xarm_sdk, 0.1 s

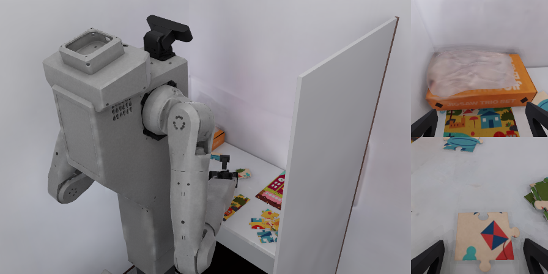R 393 -46 17, 60 51 -62, 61 -79 -6, 78. L 441 246 153, 93 0 -35, -1 -100 -2, 89. Camera -856 -979 1307, 64 52 -56, 64 -77 0
right.set_servo_cartesian([392.8, -46.5, 17.0, -174.8, -51.8, 33.5])
right.set_gripper_position(735)
left.set_servo_cartesian([441.0, 245.8, 152.6, -176.5, -69.2, -3.9])
left.set_gripper_position(844)

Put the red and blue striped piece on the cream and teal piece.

right.set_servo_cartesian([394.8, -46.0, 14.5, -175.0, -51.8, 33.9])
right.set_gripper_position(741)
left.set_servo_cartesian([440.0, 246.0, 149.6, -176.5, -69.2, -3.9])
